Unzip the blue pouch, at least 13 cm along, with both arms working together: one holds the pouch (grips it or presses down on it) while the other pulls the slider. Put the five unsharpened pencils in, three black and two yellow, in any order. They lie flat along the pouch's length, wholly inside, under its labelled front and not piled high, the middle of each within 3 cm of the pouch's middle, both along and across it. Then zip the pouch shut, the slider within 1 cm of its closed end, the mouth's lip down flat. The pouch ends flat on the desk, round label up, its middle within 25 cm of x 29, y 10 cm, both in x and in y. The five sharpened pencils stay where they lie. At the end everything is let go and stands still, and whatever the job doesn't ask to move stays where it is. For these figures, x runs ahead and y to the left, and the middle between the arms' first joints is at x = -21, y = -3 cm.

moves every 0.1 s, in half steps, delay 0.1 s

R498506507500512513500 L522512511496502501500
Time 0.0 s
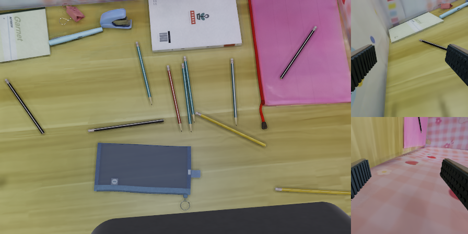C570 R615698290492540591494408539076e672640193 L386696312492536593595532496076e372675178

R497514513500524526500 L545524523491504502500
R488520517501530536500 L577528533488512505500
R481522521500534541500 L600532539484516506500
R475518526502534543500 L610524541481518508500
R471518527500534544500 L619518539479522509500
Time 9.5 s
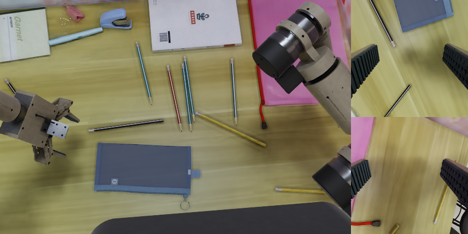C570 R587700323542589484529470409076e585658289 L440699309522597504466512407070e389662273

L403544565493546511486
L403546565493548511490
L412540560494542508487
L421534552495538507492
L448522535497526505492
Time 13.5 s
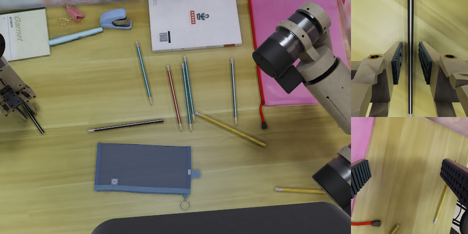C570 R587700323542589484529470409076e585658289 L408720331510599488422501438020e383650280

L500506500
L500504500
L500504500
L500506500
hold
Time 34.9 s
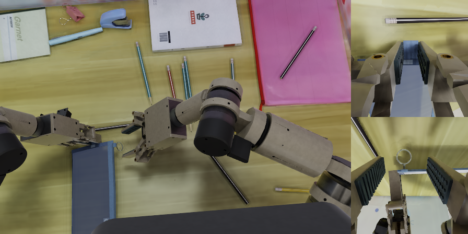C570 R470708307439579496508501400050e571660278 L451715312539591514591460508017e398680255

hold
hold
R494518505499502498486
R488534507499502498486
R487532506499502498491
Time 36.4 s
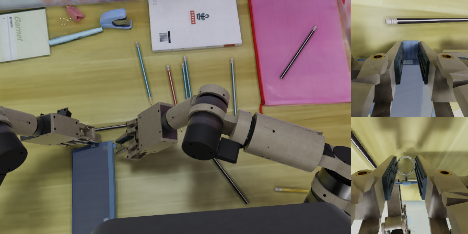C570 R466715307439579495508500400022e570656280 L451715312539591514591460508017e398680255

R502502475 L497500521
R503500472 L498500523
R503502472 L499500524
R504502471 L498498525
R504502471 L498498525
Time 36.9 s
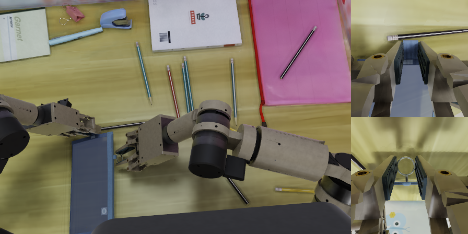C570 R466715300439579495508500400022e573661278 L451715318539591513591460508017e398678258

R503502469 L498500525
R503502469 L496500524
R503502469 L496498524
R503502469 L498498525
R504502468 L498500525
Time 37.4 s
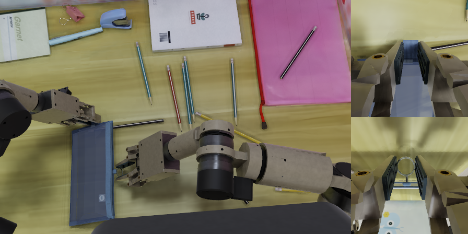C570 R467715292439579496507500400022e575665276 L450715325539591513591460509016e398675263

R504502468 L498500525
R503502469e507506499 L496500524
R503504469e507506499 L496500524
R503504472 L498500523
R504504473 L498500520
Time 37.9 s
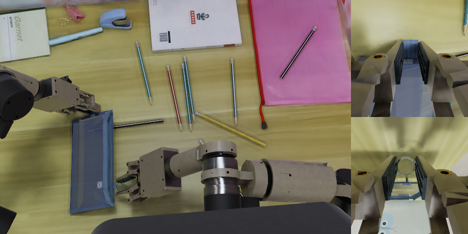C570 R468715284439579496507500400022e577668273 L450716331539591513591460509016e398671267

R503504482 L499502514
R501504489 L499500508
R502504493
R502502496e503494510
Re503494510
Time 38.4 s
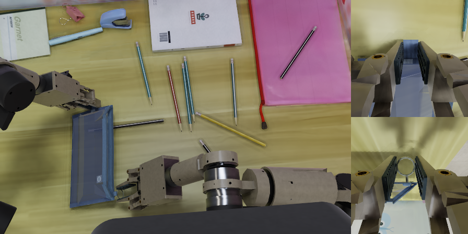C570 R468715280439579495507500400022e577669272 L450716334539591513591460508016e399670269

hold
hold
hold
R502502499499500498506
hold
R500500500500500500514
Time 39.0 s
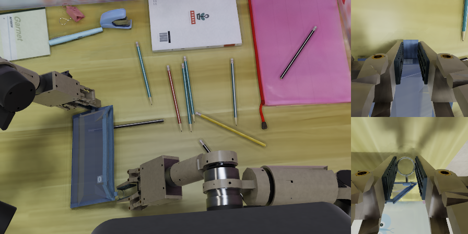C570 R468715280440580495507499400022e577668273 L450716334539591513591460508016e399670269

R502500499500500500512
R507490499500500500510
R514482501
R526468507 L498488501
R537456513 L497474503
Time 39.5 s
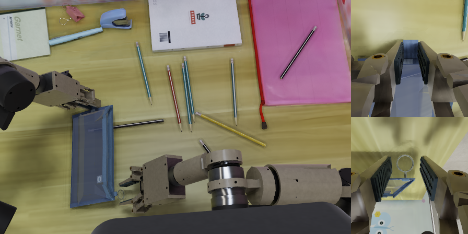C570 R471712280440580495507499400034e579668275 L449715334539591513591460508016e399669269

R534474544502498499500 L485472520
R530496571 L477474535
R533506592504496499500 L470474543
R534512607506496498500 L466474547
R534514610505496496506e499478521 L476480533
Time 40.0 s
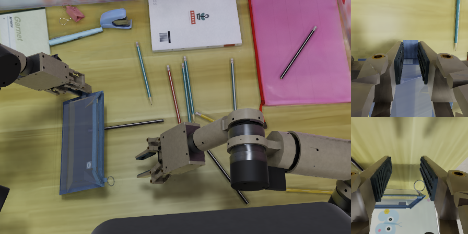C570 R480709297441580495510502401034e585664283 L444708342539591513591460508016e397663275

R532514611505496496506e490474519 L485486523
R527510595503496497507 L493494511
R525508583503496497505
R516504557
R510502534
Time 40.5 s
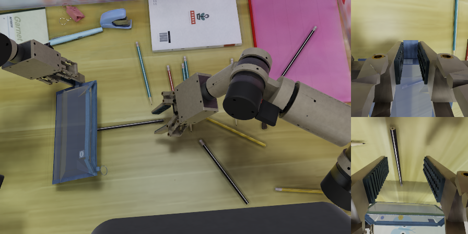C570 R488713323443582495514504401042e584656289 L441706346539591514591460508016e396658278

R506502516e489498496
hold
hold
hold
R500502500500500500472
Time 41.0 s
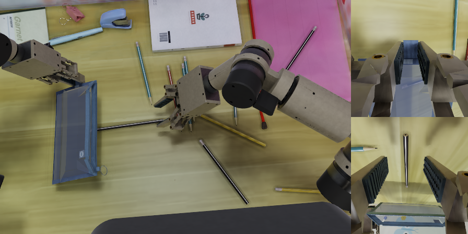C570 R489713326443582495514504401043e582655289 L441706346539591514591460508016e396658278

R500504500500500500472
R500504500500500500482
R498504501
R498504501
R500504500
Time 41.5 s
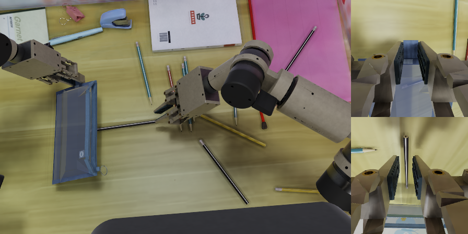C570 R489714327443582495514504401016e582655289 L441706346539591514591460508016e396658278

R500504500500502500500
R500504500
R500506500
R500506500
R500504500
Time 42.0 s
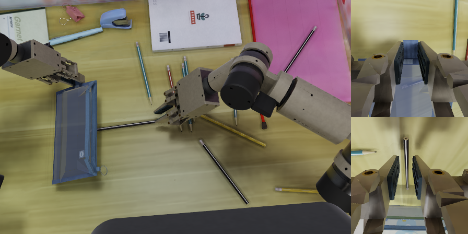C570 R488715327443582496513504401016e582656289 L441706346539591514591460508016e396658278

R500504503502502499500
R498504501
R499506498
R500506500
R500504500
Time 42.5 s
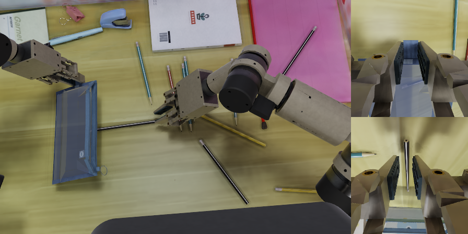C570 R488716327444583497513505401016e582656288 L441706346539591514591460508017e396658278

R500504500
R500506500
R500506500
R500504500
R500504500
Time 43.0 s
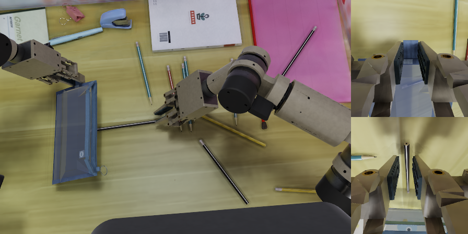C570 R488717327444583497513505401016e582657288 L441706346539591514591460508017e396658278

R500506500
R500506500
hold
R500504500
R500506500
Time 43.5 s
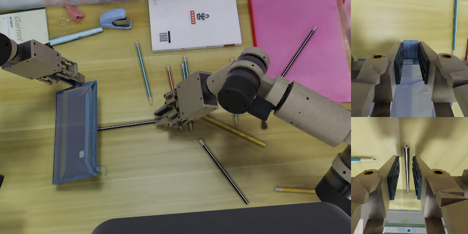C570 R488719327444583497513505401016e582657288 L441706346539591514591460508017e396658278

R500504500
R500504500
R500506500
R499506498
R499504498
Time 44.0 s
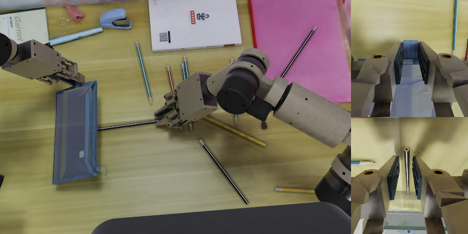C570 R488720327444583497513505401016e581657287 L441706346539591514591460508017e396658278

R500504500
R500504500
R500504500
hold
R500502500
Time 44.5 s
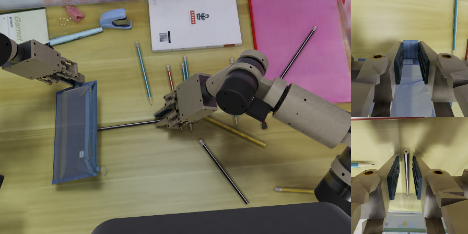C570 R488721327444583497513505401016e581657287 L441706346539591514591460508017e396658278

R500504500
hold
hold
R500502500
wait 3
R500498500
R503496500
hold
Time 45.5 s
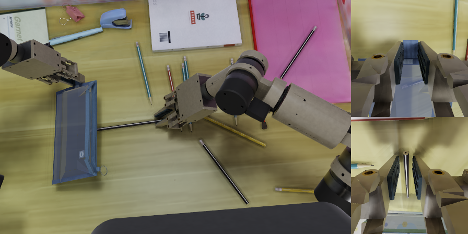C570 R488721327444583497513505401016e581657287 L441706346539591514591460508017e396658278

R500500500500500500484
R500500500500500500484
R500490500500500500493
R500484500500500500495
R500472500500500500495
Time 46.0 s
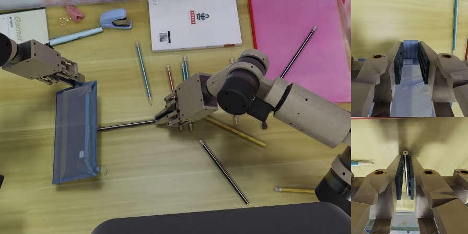C570 R488720327444583497513505401006e581657287 L441706346539591514591460508017e396658278

R500462500500500500495
R500478503
R500496503
hold
hold
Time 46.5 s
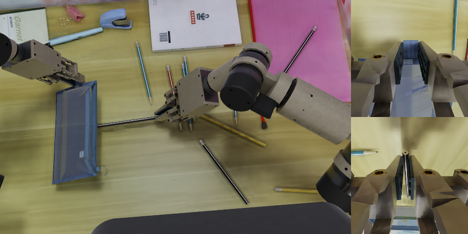C570 R489715327444583497513505401006e583656289 L441706346539591514591460508017e396658278

hold
R503492485491514502495
R506484469481528503495
R510478458473538505495
R512474451468544506495
R512474449468546506495
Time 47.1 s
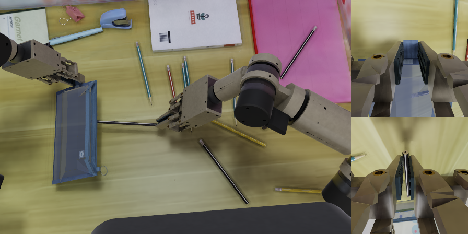C570 R490710319441581497488488401006e587663286 L441706346539591514591460508017e396658278

R511472447468548506495
R512474446467546507495e503546451
R511474447467546507495e498542447
R509472445467546507495 L511514501
R511472447468546506495 L525530502
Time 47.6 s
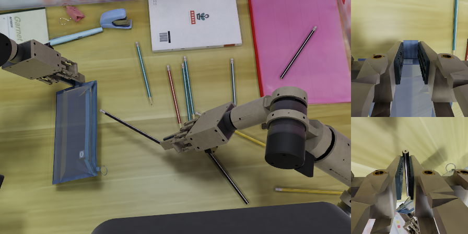C570 R493702305436577501448458425006e590674274 L441706346539591514591460508017e396658278

R511472447468546506495 L531538500
R508472444467546507495e495522457 L534540500
R494478455474536506495e495510475 L521530501
R484486469483524504495 L507518499
R463500484490514503495 L503510500
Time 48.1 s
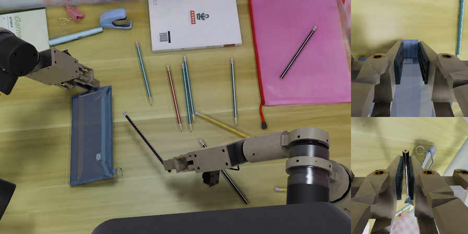C570 R494696292433574506429439466006e587680263 L448715347539591514591460508017e401661277

R445512496498506504495e489492506
R449520501499508506495e502496509
R455530506498510507495
R455530506498508507495
R454528504498508507496
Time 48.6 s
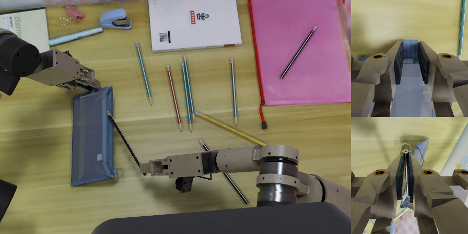C570 R481700292430570510430434474005e585680261 L448716347539591514591460508017e401661276

R454526507498508507496e497496505
R456524510497508505496e497492515
R469518531498504504496
R477510545
R484506540498500501496
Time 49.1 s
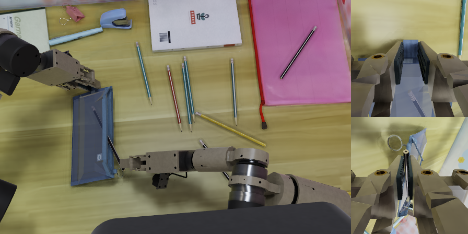C570 R470706297426567513432429480004e583678262 L448716347539591514591460508017e401661276

R487502529e508482538
R494502515e511488529
R502502506
hold
hold
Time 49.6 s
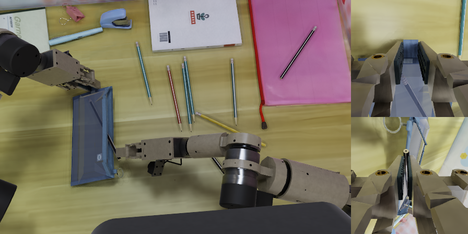C570 R467707302426566512433429480004e583675268 L448716347539591514591460508017e401661276

hold
R500500500500500503514
R500500500500500503513
R500502500500500500510
hold
hold
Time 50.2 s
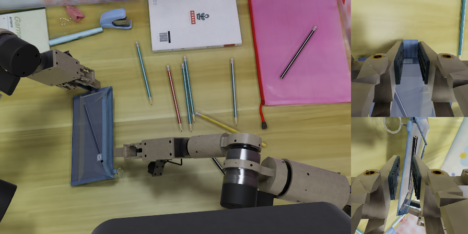C570 R468707302426566512433428480015e583675268 L448716347539591514591460508017e401661276

hold
hold
R502498499
hold
hold
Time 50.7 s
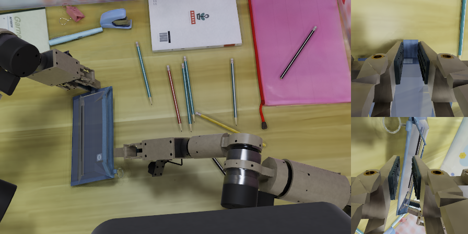C570 R468706302425565512434428480015e583675268 L448716347539591514591460508017e401661276

Re512490524
R509492498500500500505e520490530
R518488500
R530474496
R543462493
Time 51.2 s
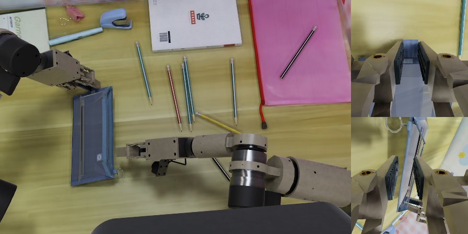C570 R471704302425565513433428480018e587675271 L448716347539591514591460508017e401661276

R563474513499508493500 L516494484
R579490533497516484500 L531488469
R588502549497522481500 L547494456
R594510560498524478500 L556500448
R594512560498526476500 L539506462
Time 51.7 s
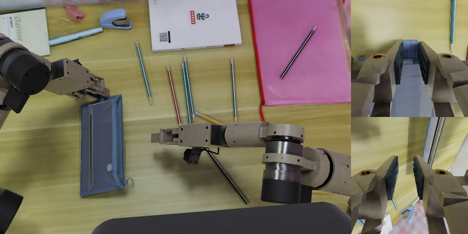C570 R489701309435573520424436489019e593675275 L455714341539591514591460508017e403664273

R595510561498526476500e503494510 L522512479
R595510561498526478505e501496507 L509508492
R591512560498526478505 L502502499
R594512563499526477506
R595508564499526477500
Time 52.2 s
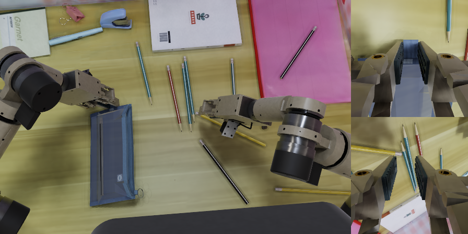C570 R519705327463588531410458513023e596672279 L461716335539591514591460508017e406668270

R595508564499526477507e493488514
R593508565499526477506e489490509
R591510562499526477509
R595508567501526476506
R596508566499526477508
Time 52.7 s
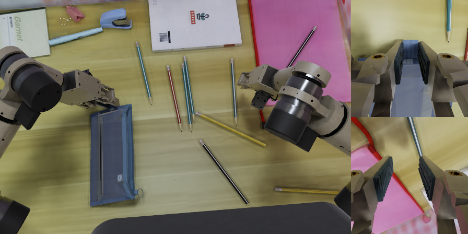C570 R547709344494594535409480537033e596668284 L461716335539591514591460508017e406668270

R597506567501526476506e491476520
R584504560501524479508e484478516
R568502550500520484505
R549496540503514487500
R529494528504508492500
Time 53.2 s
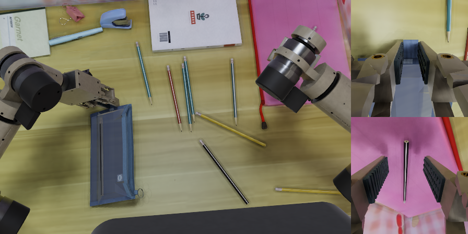C570 R570713358520593531417499555042e595662290 L461716335539591514591460508017e406668270

R513494518503504497500
R503492510
R500492510
R499492508
R499492508
R500492510
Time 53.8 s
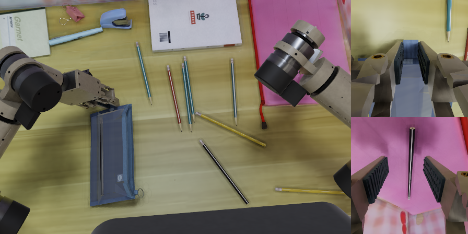C570 R572713360523593530418501557042e595660291 L461716335539591514591460508017e406668270

R501496504
hold
hold
hold
R493498498501504502500
R485500494500506500500
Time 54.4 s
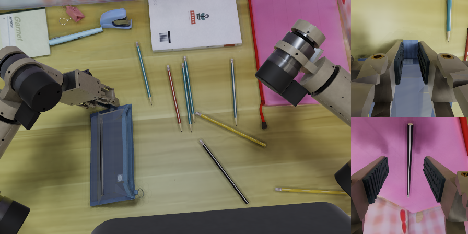C570 R572712361523592531419500558042e595660291 L461716335539591514591460508017e406668270

R489500496
hold
hold
hold
R499508498500500500477
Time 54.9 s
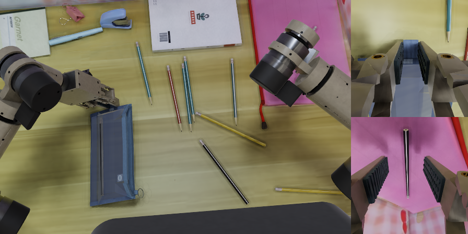C570 R571712361523592531420501560042e593659291 L461716335539591514591460508017e406668270

R497516497500500500477
R499522496500500500485
R500526497
R500524497
R499520498
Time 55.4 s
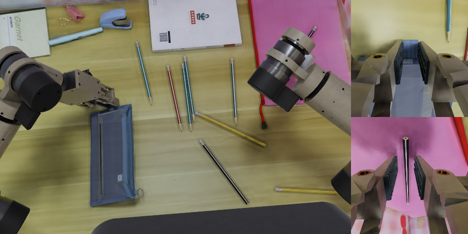C570 R570717360523592531420500559020e593661290 L461716335539591514591460508017e406668270

R500514500
R502510499
R500508500
R500506500
hold
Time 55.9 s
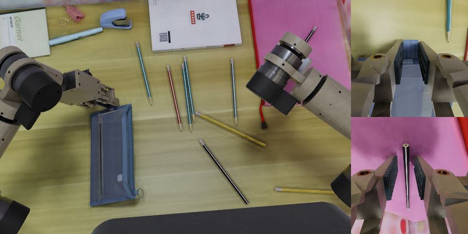C570 R570720360523592531420500560020e593662289 L461716335539591514591460508017e406668270

R500502500
R500502500500500500480e494506492
R500500500500500500480e495506494
R499502498500500500491
R500502500500500500494
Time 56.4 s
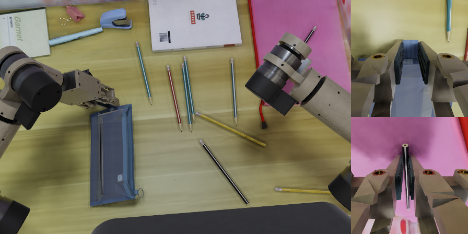C570 R570721360523592531420500560006e592663288 L461716335539591514591460508017e406668270

R500500500500500500494
R502500499500500500494
R502494499
R500486500
R498472501
R500462500
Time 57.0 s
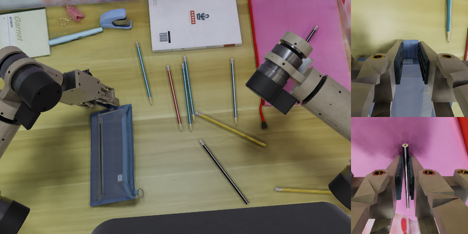C570 R570718360524592531420500560006e592662288 L461716335539591514591460508017e406668270

R500478500
R498496501
hold
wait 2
R483494480499492506494
R465490461498484510494
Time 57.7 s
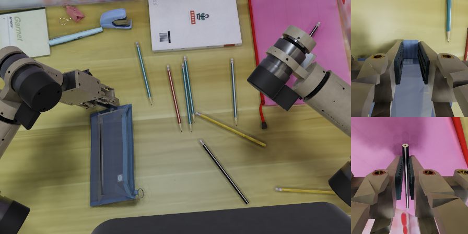C570 R569714359522592531419500559006e592662289 L461716335539591514591460508017e406668270

R450490443494476515494
R437486427494470521494
R433484423495470519494
R432484424495470519494e486532462
R432484424494470521494e484528462
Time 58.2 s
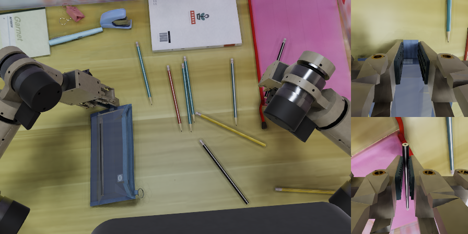C570 R555711343502595530409489539006e594669283 L461716335539591514591460508017e406668270

R431484420494470521494
R432482421494470521494
R433482423494470521494
R433482423495470519494
R432482421495470519494
